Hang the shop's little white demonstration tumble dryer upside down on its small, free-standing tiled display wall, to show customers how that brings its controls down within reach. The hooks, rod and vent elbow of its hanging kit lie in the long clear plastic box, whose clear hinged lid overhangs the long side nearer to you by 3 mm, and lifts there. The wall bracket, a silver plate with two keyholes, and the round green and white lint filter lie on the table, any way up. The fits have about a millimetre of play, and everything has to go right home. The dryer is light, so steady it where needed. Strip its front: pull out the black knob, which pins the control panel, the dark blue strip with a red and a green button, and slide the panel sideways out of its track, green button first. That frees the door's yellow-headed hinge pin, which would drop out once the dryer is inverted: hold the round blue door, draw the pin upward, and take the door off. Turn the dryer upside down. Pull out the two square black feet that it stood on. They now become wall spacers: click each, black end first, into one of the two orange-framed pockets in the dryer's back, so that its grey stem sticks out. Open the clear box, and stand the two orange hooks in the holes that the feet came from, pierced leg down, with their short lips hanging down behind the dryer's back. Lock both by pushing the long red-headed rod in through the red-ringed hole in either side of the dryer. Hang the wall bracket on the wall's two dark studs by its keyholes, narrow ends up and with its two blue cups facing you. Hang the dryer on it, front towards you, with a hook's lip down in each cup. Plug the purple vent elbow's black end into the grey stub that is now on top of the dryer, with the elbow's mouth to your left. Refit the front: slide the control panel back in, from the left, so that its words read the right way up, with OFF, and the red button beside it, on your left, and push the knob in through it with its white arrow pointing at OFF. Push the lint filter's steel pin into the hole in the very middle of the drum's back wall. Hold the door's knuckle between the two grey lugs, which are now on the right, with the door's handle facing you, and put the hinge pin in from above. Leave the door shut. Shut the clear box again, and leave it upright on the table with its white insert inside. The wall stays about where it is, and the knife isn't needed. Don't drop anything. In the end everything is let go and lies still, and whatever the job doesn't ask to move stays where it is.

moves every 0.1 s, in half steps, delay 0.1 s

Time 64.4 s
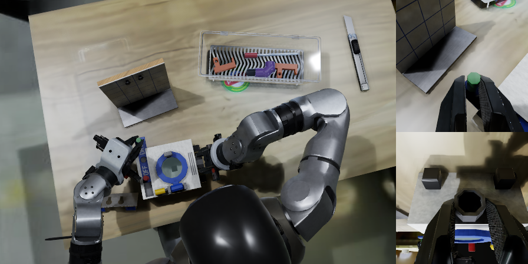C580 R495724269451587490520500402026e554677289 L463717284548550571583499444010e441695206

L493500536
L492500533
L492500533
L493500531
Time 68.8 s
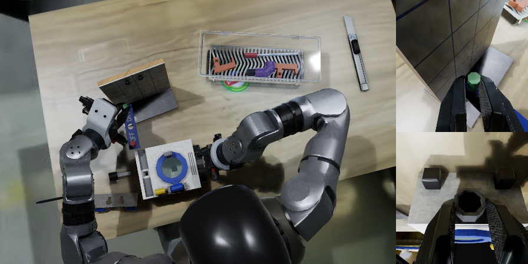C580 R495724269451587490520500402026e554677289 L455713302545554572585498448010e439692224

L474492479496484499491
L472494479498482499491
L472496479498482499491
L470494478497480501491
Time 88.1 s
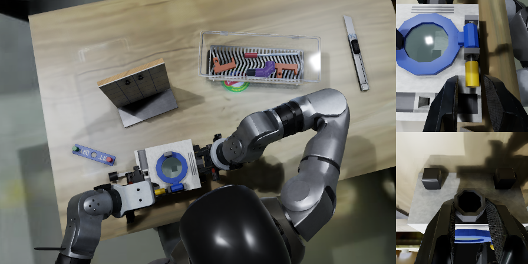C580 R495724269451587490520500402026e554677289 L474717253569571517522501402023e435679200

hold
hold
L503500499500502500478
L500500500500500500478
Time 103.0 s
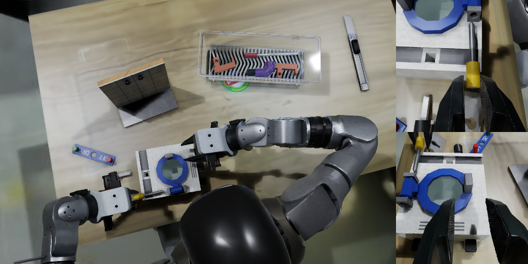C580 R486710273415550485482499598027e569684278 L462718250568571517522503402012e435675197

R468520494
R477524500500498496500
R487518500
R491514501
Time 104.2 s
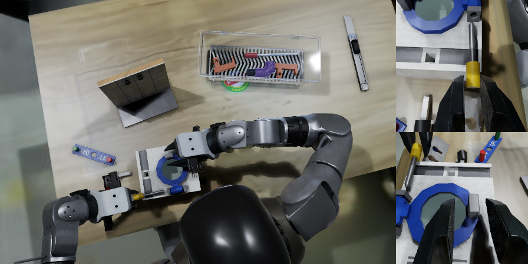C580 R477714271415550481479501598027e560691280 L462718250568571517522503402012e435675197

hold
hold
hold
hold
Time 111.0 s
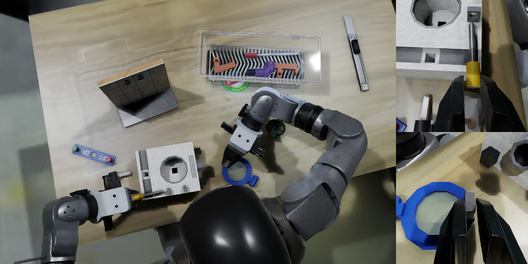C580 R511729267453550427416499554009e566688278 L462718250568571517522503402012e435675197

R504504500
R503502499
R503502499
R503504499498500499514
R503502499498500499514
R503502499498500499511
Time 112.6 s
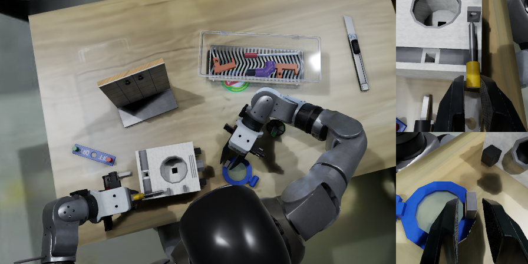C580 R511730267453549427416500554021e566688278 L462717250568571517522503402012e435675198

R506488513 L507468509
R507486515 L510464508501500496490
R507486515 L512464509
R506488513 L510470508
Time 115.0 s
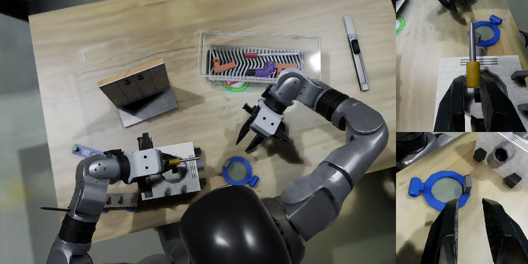C580 R520719277445551434419488558021e571676279 L484709269581558514515504401012e435686218

R510492514511506506500e506480500 L525506524
R512494513509506505500 L525506524503502499490
R511496511508506507500 L525506524
R510494512509506505500 L523504524
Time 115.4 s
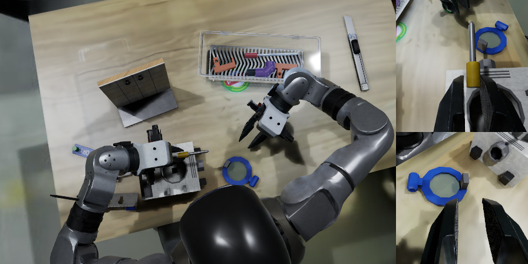C580 R521718279441552438422482559021e572673279 L488710273582556513514504401012e436688223

R510494514511506504500 L523504524
R511494517511506504500 L523508524
R513496516511506504500 L525508524500502504490
R513498516511504504500 L525508524
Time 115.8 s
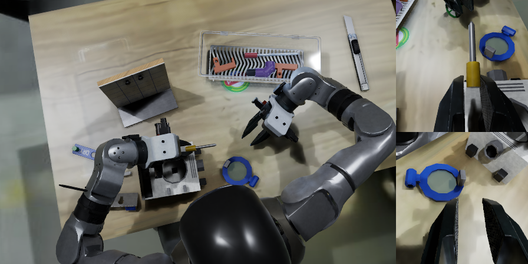C580 R522717280437552442424476561021e574672278 L492711276582556513513504401012e438689228

R515498516513504505500 L527508525
R515498516513504505500 L528510523500500504490
R515498516512506502500 L527508525
R513498516512506502500 L524508522500500506490
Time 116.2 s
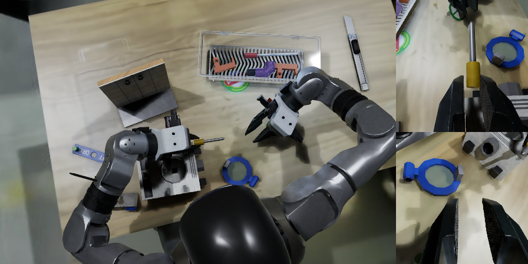C580 R524716282434553447427470561021e575672277 L497712280581557512513503401012e441690233

R515498516512504502500 L524510522500500506490
R515500516512504502500 L524512522501500509490
R516498519512506502500 L525514524501500509490
R516498519513506500500 L523514524500500511490
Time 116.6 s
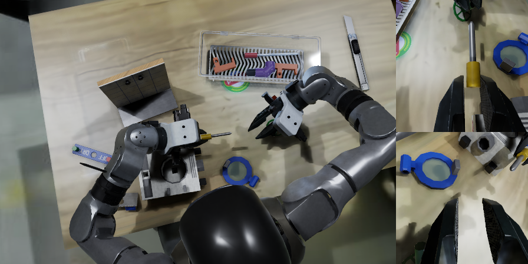C580 R526716284431553451429464561021e575671276 L501714283580559512513502401012e444691237

R518498520513506500500 L525514524500500511490
R518500520513504500500 L526514522500498511490
R519500518512506502500 L526514522501498509490
R517500517512506502500 L520512520501498509490
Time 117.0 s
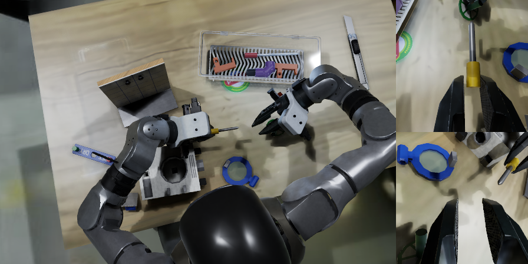C580 R528715287428554457432459561021e576671276 L505717286577563511514501401012e447691242

R516500519511506500500 L519514522500500511490
R518498522511506498500 L519518522500498513490
R521498525512508496500 L521522523499496515490
R521498525514508497500 L522520521499496515490
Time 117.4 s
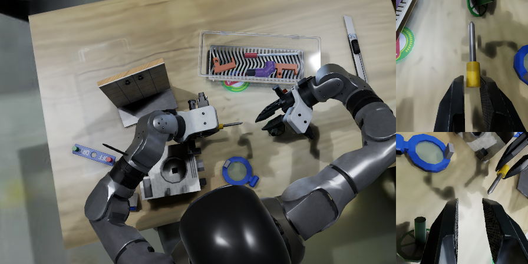C580 R529715289426555462435454561021e576671275 L508720290573567512516499401012e451691246

R522498526514508497500 L519520522501496515490
R521498523514508497500 L519520522501498515490
R521498523512508496500 L518520520501498515490
R517500517510506497500 L513512516500498511490
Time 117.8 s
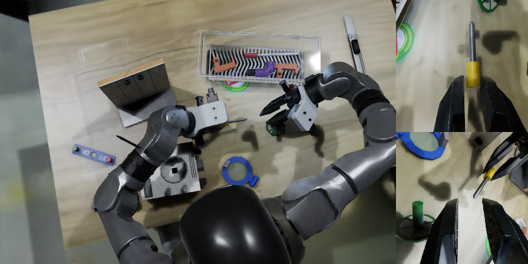C580 R532714293424557469438450560021e577670275 L511724292568572512519498402012e455690249

R516498519508506495500 L508512512501498509490
R518498522509508493500 L508510512504500508490
R519498522508508490500e505498493 L510512512504500508490
R521498525507508492500e505500493 L511510511504502508490
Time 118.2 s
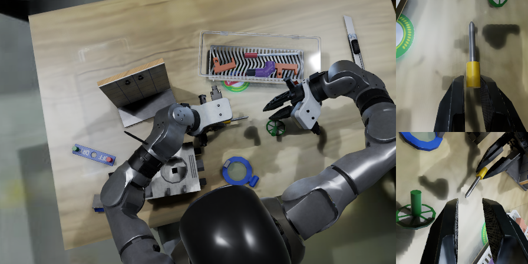C580 R534714295424559474439448560021e577669274 L512727294565575512522497402012e458690251

R516496525509508493500 L511508511504502508490
R512494524508508495500 L509506510505502508490
R514494520507508494500 L509504510506502507490
R515498516505508493500 L507504509504502506490
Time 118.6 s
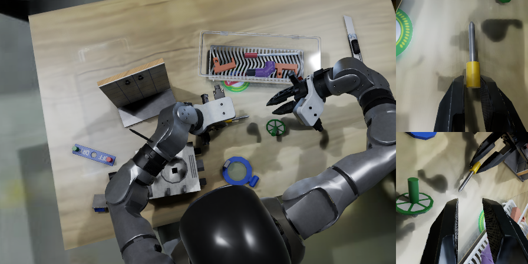C580 R535713298425562478440447560021e578669274 L513729295563577512523497403012e460691252

R515498516505508493500 L507504509504502506490
R515500516507508494500 L508502507504502506490
R514500514505506493500 L508500507507504505490
R511502511504504495500 L508500507505504504490
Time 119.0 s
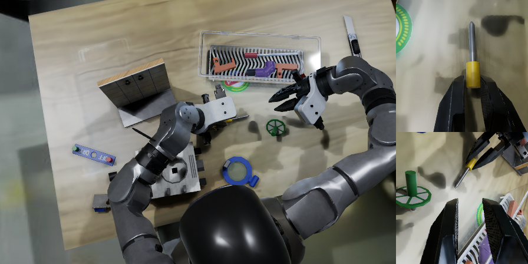C580 R537713300425563482441447560021e578668274 L513731295562578512524496403012e461691252

R510500508502502494500 L506502507505504504490
R508500507 L509504505505504504490
R507500505 L507506505507504503490
R506500507 L507506503506504502490
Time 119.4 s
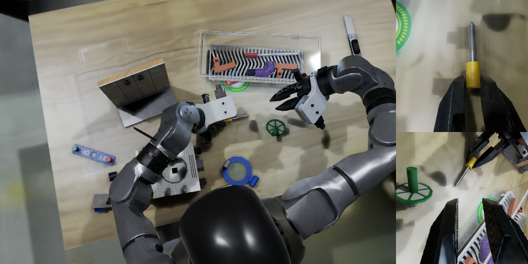C580 R537713300426564482440447560021e578668274 L513732296561578512524496403012e462691252

R506500507 L507508503506504502490
R506500507 L505510504505504504490
R506500507 L504512501503504503490
R504500506 L503510499
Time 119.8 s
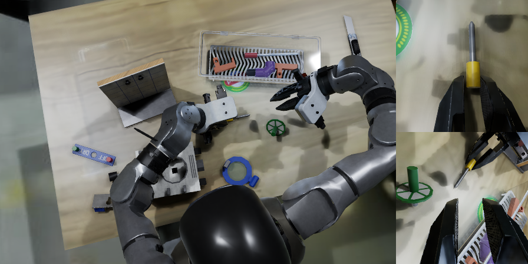C580 R537713300426565482440447560021e578668274 L514733296562577513523498403012e462691252

R504500506e504506495 L501510498
R504498506e504506495 L501510498500500506490
R504498508 L501510498500500506490
R504496508 L501510498500500506490
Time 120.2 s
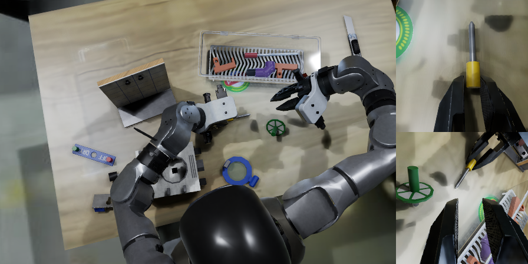C580 R538713301426564483440447561021e578669273 L514733296563577513522499402012e462691252

R505500504 L503508497500502506490
R505502504 L503508497500502506490
R505502504 L501508496
R507502503 L501508496
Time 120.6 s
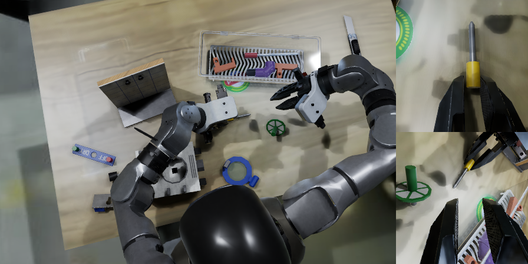C580 R537713301426565483440447560021e578669273 L514733296562577513522499403012e462691252

R506500502 L501510496
R505500504 L501510496
R505500504 L501508496
R507500505 L501510498
R505500504 L501510498
R505500504 L501510496500502504514
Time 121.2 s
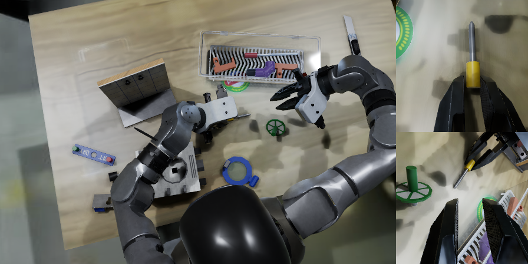C580 R537713301426565483440447560021e578669273 L514733296562577513522499403012e462691252

R505500504 L501510496500502506514
R507500505 L501510498502500507511
R507502505 L498510499502500507500
R507500505 L498508499502500507500
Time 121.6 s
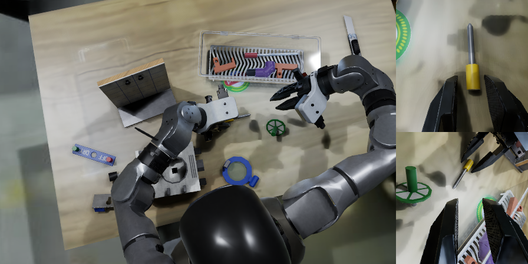C580 R537713301425564483440447560021e578669273 L515733296563577513521498402024e462691252

R505500504 L498508499
R505500504 L498508499
R507500505 L500508500
R507500505 L501508498
R505500504 L498508499
R505500504 L498508499
R507500505 L498508499
R507500505 L498508499
R507500505 L501508498
R505500504 L501508498
R505500504 L500508500
R505500504 L498508499
R507500505 L498508499
R507500505 L498508499
R505500504 L499508497
R505500504 L501508498
R505502504 L494498498
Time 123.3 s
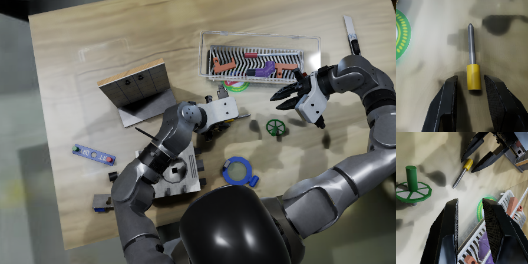C580 R537713301426565483440447560021e578669273 L515733296563577513522499402024e462691252

R505500504 L489490496
R505500504 L489480494
R503500503 L489474496
R503500503 L494464498
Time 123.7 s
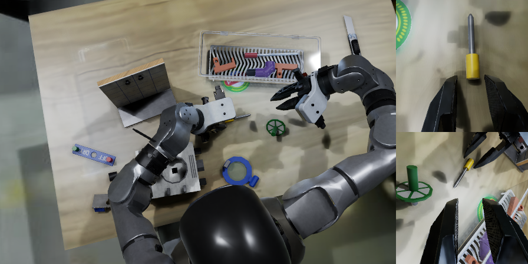C580 R538713301426565483440447560021e578669273 L512733295560579513523498403024e461691252

R503500503 L498458499505504498500
R503500503 L494458498503504497500
R505500504 L494458498
R505500504 L501466498504504500500
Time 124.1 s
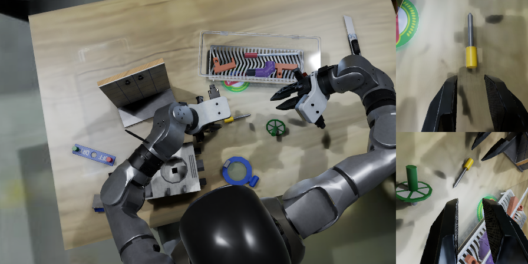C580 R537713301426565483440447560021e578669273 L509728295560579513524498403024e458689251

R503500503 L500470494506504496518
R503500503 L495470490508502490518
R503500503 L492466486507500486510
R503500503 L495464485508498484500
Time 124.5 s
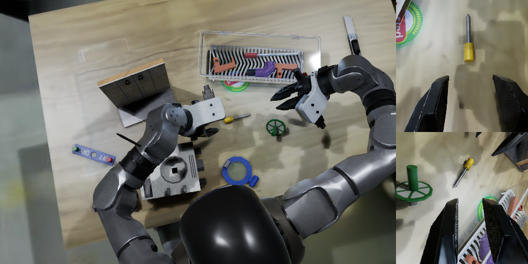C580 R538713301426565483440447560021e578669273 L506724293562577515525499403041e454689249

R503500503 L497462484510500485500
R503500503 L493466485511498483500
R503500503 L491468484511496483500
R503500503 L493468485511496481500
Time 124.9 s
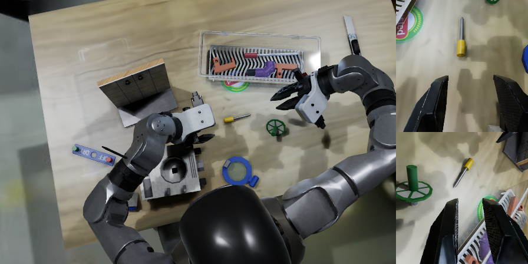C580 R538713301426565483440447560021e578669273 L503721290568571518528498404042e449691244

R503500503 L494464483513498481500
R503500503 L493466485513498483500
R503500503 L493466485512498485500
L491468484510496485500
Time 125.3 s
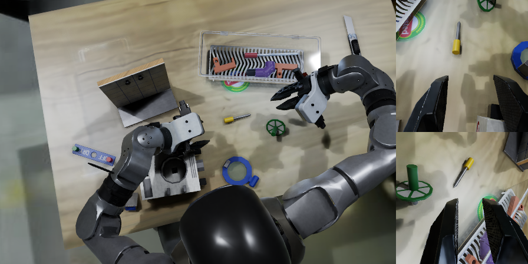C580 R538713301426565483440448560021e578669273 L500718286574563524532499405042e445694236

L489470483510494485500
L489470483510494485500
L489470483510494485500
L491472484509496486500
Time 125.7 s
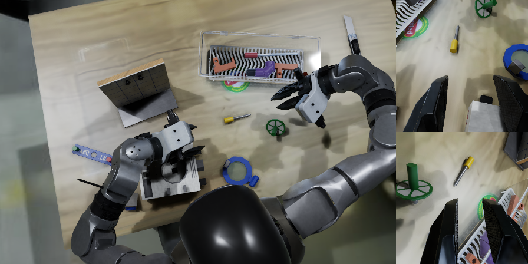C580 R538713301426565483440448561021e578669273 L496715283577556530537498407042e443695229

L489474483509496488500
L487474484508494490500
L485476482508494490500e500510461
L485476482509494488500e502510460
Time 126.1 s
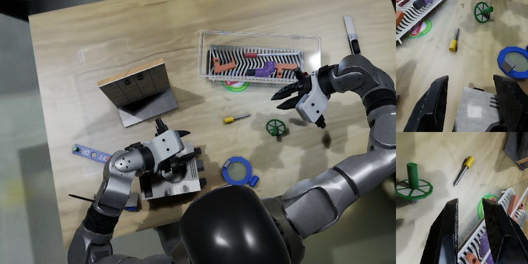C580 R538713301426566483440448560021e578669273 L493713279579551535542497409042e441696222

L484476481509494488500
L481476482508492490500
L487478482505494491500
L489478483507494492500
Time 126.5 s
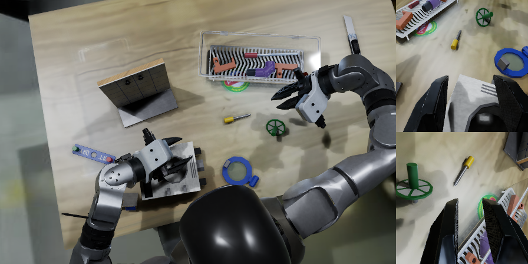C580 R538713301426566483440448560021e578669273 L489711276579545541547496412042e441697214

L485482482507494494500
L482482478505492493500
L482482480505492493500
L482482480505490493500
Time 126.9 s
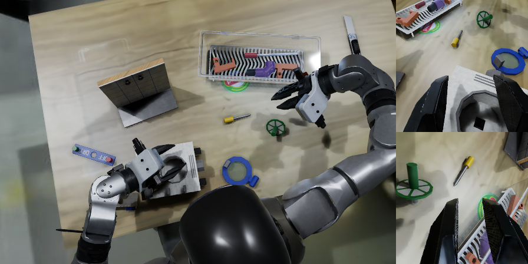C580 R538713301426566483440448560021e578669273 L485709272578542546552495415042e441696207

L482482480505490493500
L484482481505492493500
L484484481507490494500
L482486480504490495500
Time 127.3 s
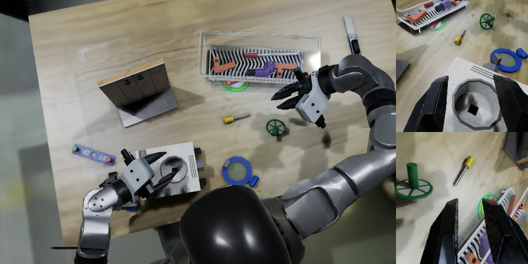C580 R538713301426566483440448560021e578669273 L481708269576539552559493419042e442695200

L481488478503490497500
L480488480503490497500
L481488478503488497500
L480488480503488497500
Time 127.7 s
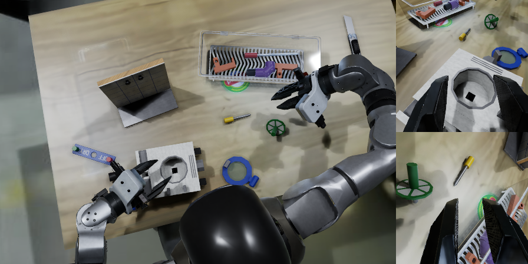C580 R538713301426566483440448560021e578669273 L476707265572538558565491424042e445693193

L487490484503492497500
L487492484505492498500
L485496482503488497500
L481496478503486499500
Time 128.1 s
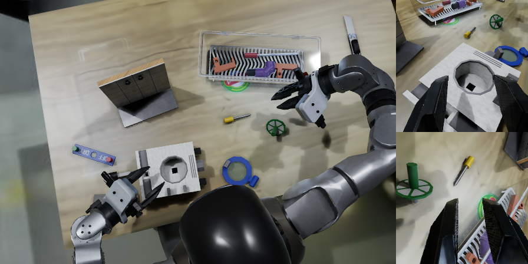C580 R538713301426566483440448560021e578669273 L473707261568537563570490430042e447691187

L481496478502486501500
L481496478502486501500
L484498481503488499500
L483500483502486501500
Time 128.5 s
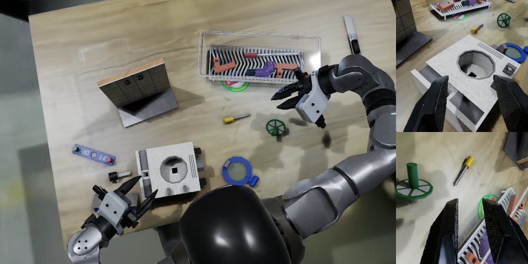C580 R538713301426566483440448560021e578669273 L469707257562537569577490437042e452690181

L482504480501484503500
L479508477501482503500
L481508478500484504500
L482508478500484504500
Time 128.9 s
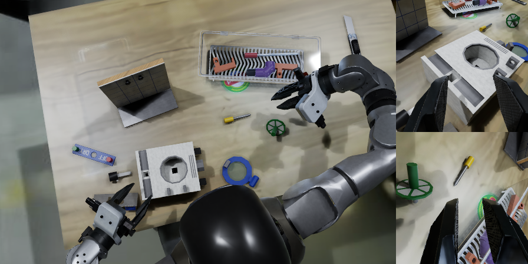C580 R538713301426566483440448560021e578669273 L465708254555537575583490445042e457689177

L481512478499482504500
L482516478500482504500
L482518478500482504500
L481520476499480504500
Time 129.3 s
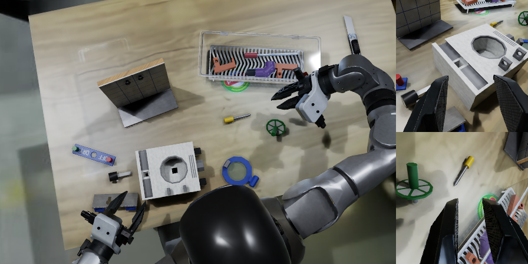C580 R538713301426566483440448560021e578669273 L461710250545538581589491454042e463688173

L486516480497484503500
L490518481499484504500
L490522481499482504500
L489528479499478504500
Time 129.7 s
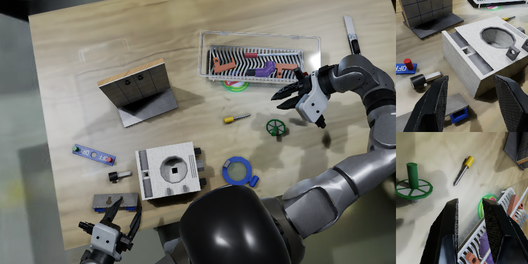C580 R538713301426566483440448560021e578669273 L459712247536539585593493464042e469688171

L491528478499478504500
L496522483499486502500
L501522485499488502500
L503524486498486499500
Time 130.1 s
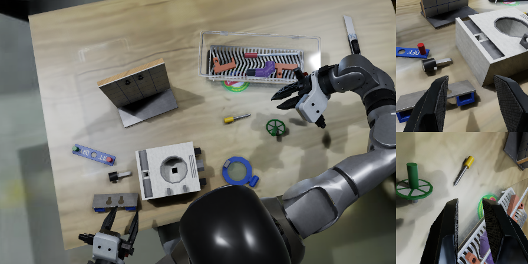C580 R538713301426566483440448560021e578669273 L456716244524539589597496475042e476688170

L504528484498484499500
L503526486498486499500
L503524486499488502500
L505522487498488499500
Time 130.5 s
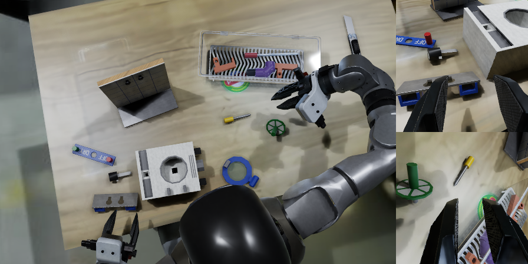C580 R538713301426566483440448560021e578669273 L455720242516539591599497484042e480689170

L506518489498492499500
L509516493498492499500
L509516493498492499500
L510516491499492497500
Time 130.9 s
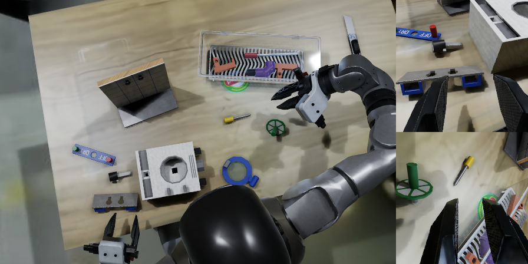C580 R538713301426566483440448560021e578669273 L454722241510539591599499490042e483689171

L509516493499494497500
L511516493499494497500
L511516493499494497500
L511514493501494498500
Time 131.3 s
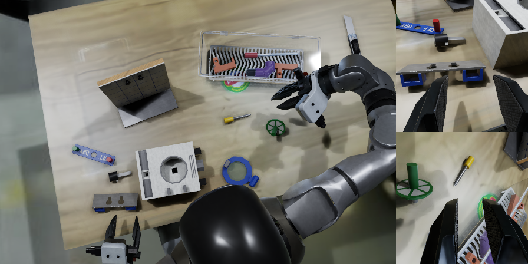C580 R538713301426566483440448560021e578669273 L454724240506539592600499494042e486690171

L511514493501494498500
L511514493499494497500
L511516493499494497500
L512516492499494497500
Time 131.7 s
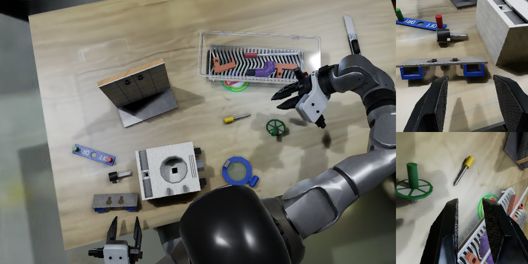C580 R538713301426566483440448560021e578669273 L454726240502539592600499498042e488690172

L511516493499494497500
L511514493498494499500
L512510496
L512506496
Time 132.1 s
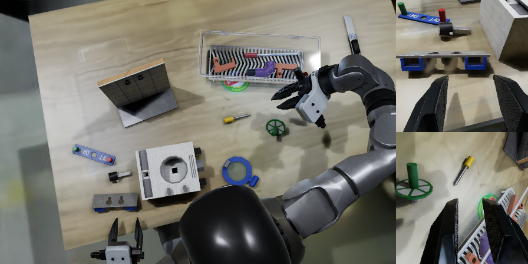C580 R538713301426566483440448560021e578669273 L454728239498539592600500502042e489691172

L511504498
L511504498
L511504498
L511504498
L513504499
L513504499
L511504498
L511502498
L511502498
L511502498
L511502500
L511502500
L511502500
L511502500
L511502500
L511502500
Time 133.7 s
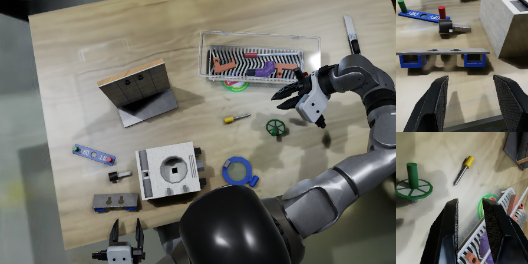C580 R538713301426566483440448560021e578669273 L454728238497539592600500503042e490691173

L506500500
hold
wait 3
L502504507
L501506513502500501500
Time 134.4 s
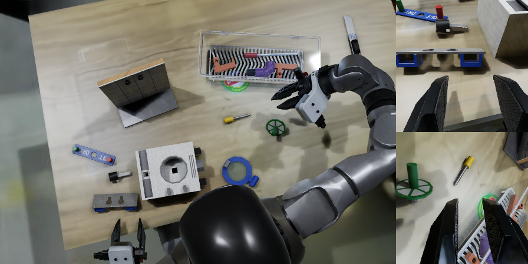C580 R538713301426566483440448560021e578669273 L455728238498539592600499503042e490690173

L502508518
L502508518
L501508515
L500508513
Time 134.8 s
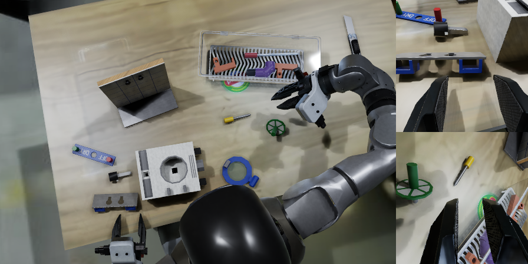C580 R538713301426566483440448560021e578669273 L456729241498539592600500502042e490692173

L500506513502500501500
L501504513
L502506511
L500506511
